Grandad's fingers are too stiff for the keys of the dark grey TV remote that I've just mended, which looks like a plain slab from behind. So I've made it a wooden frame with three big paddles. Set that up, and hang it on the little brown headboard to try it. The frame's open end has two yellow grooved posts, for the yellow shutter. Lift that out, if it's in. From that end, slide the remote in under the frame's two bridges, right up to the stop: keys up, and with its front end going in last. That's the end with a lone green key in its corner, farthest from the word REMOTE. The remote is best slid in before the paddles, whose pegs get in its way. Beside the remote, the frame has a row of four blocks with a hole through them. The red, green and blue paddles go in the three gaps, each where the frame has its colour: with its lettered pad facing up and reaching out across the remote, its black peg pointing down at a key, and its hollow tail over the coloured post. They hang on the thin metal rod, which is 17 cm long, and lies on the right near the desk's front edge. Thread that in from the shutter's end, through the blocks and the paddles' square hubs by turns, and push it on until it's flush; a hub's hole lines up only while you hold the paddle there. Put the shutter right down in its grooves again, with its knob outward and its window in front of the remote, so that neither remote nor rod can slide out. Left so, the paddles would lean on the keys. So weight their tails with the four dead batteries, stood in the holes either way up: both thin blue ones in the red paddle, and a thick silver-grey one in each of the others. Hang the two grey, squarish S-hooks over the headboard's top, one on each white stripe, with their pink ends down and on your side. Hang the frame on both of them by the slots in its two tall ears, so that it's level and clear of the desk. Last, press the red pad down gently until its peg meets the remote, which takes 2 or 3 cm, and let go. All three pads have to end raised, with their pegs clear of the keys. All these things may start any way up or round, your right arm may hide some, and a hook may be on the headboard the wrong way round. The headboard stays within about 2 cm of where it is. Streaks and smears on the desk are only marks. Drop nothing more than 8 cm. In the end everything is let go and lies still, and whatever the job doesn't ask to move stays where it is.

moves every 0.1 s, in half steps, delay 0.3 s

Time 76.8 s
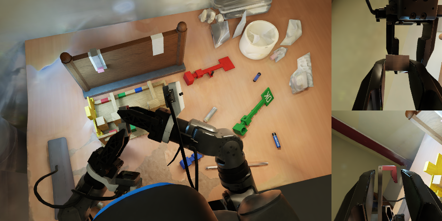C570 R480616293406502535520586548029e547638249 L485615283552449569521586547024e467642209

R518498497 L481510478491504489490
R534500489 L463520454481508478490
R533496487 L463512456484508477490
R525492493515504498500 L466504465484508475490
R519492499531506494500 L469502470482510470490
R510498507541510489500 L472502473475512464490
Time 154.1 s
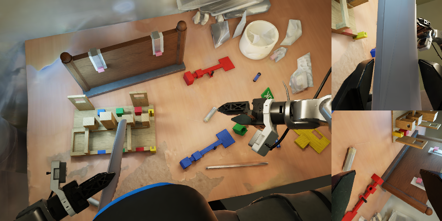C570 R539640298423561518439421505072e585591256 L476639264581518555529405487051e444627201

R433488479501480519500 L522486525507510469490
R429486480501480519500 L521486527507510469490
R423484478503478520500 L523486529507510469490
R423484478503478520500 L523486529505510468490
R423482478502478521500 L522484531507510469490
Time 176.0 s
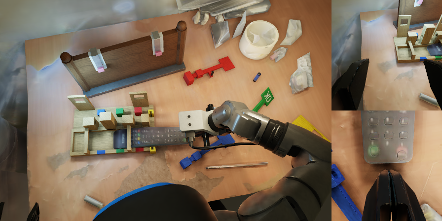C570 R522668292458591495494503600000e573613268 L433626248502534594600499498063e462616172

R457500496
R452502495
R454502495
R455500496
R459498497
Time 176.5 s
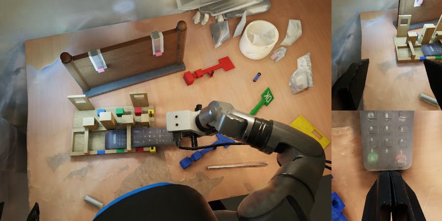C570 R512668292458590495494503600000e567616272 L433626248502534594600499498063e462616172

R459496497
R461494497
R477496500
R479498500
R477500500
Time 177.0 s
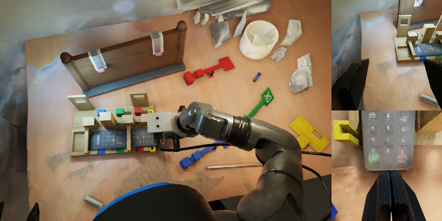C570 R503667291458591494494503600000e559619275 L433626248502534594600499498063e462616172

R473498499
R479500500
R483500501
R485498502
R489498501
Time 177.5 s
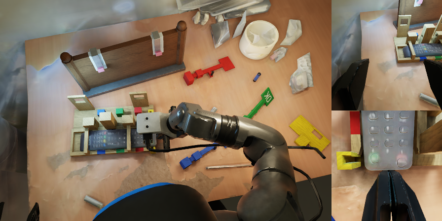C570 R497667290459591494494504600000e553620276 L433626248502534594600499498063e462616172

R489498501
R487498501
R485496500
R485496500
R491498502
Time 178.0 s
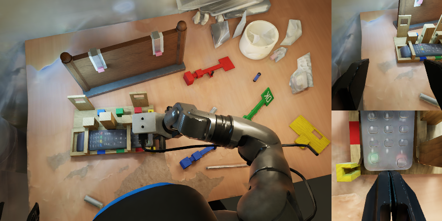C570 R495667290459591494495504600000e551621277 L433626248502534594600499498063e462616172

R493498502
R496498501
R496496501
R496496501
R496496501
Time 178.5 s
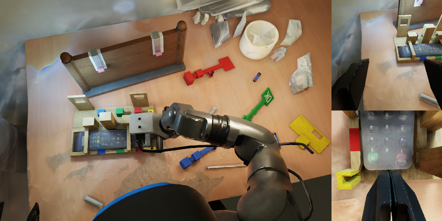C570 R494667290459591494495504600000e550621277 L433626248502534594600499498063e462616172

R496496501
R496496501
R496496501
R496496501
R496498499
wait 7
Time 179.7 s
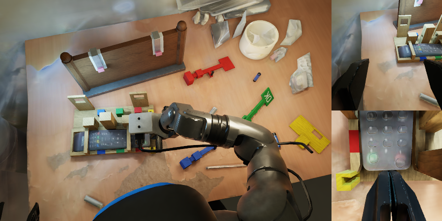C570 R493667290459591495494503600000e550620277 L433626248502534594600499498063e462616172

R512482501
R526464503
R538442507501506502500
R541432510500510506500
R544454521502520513526
R547480532503530520526
R544496544506536524517
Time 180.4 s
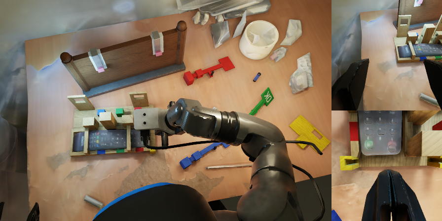C570 R498660292459591498496500600000e554618277 L433626248502534594600499498063e462616172

R541492553511538526500
R542492556513538527500
R544494556514538525500
R544496556514538525500
R546496557512538524500
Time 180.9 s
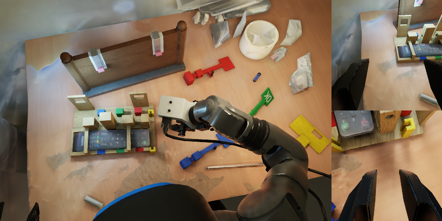C570 R509658300446583514522498598025e565621269 L433626248502534594600499498063e462616172

R549498555512538524500
R551498556512538524500
R552500552510538522500
R554500553510538522500
R554502551510538522500
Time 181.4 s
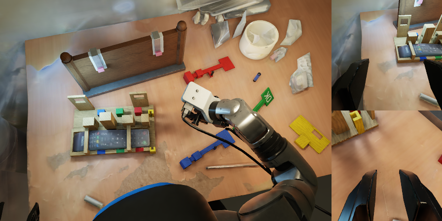C570 R518658311439571536549497587025e569625259 L433626248502534594600499498063e462616172

R557504549510540522500
R557504547510540522500
R558506546508538523500
R554506543509536521500
R548506536507530519500
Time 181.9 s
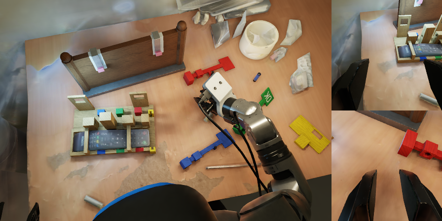C570 R528659322443557559572501569025e568629253 L433626248502534594600499498063e462616172

R537502529506524514500e496502499
R526500518504516509500
R521502512502512509500
R520500512502512509500
R520502512502512509500
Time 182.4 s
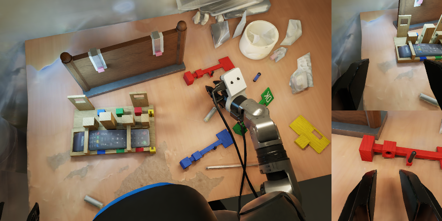C570 R537660330450547573585507553025e565631252 L433626248502534594600499498063e462616172

R516502509502510507500
R514502508503508505500
R512500508503508505500
R513502506501508504500
R513502506501508504500
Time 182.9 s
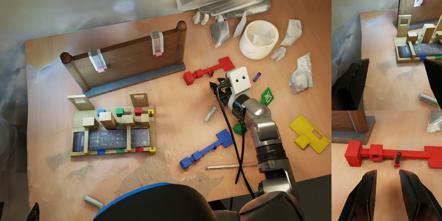C570 R539660332454543578588510547025e564632252 L433626248502534594600499498063e462616172

R513502506501506504500
R508500502
R506500500
hold
hold
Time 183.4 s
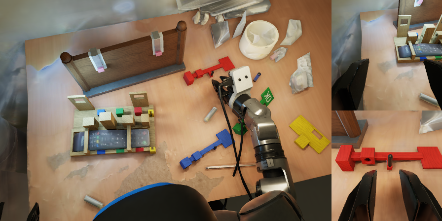C570 R541660334457541580590512542025e563632253 L433626248502534594600499498063e462616172

hold
hold
hold
R503502497
hold
hold
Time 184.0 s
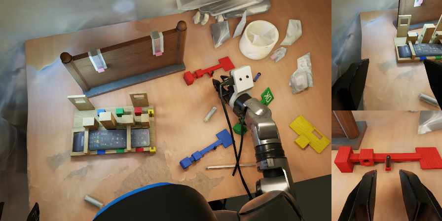C570 R541660334457541580590512542025e563632253 L433626248502534594600499498063e462616172

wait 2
R494502513502498501500
R487504523
R486508527502498501500
R490510520
R492512514
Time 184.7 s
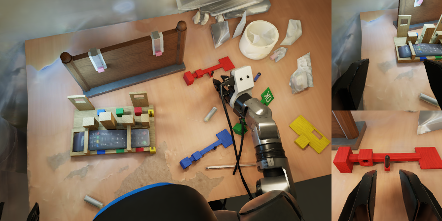C570 R541660336456539581590514542025e562632254 L433626248502534594600499498063e462616172

R493508509
R493506509
R491506508500496500500
R491506510
R491506510
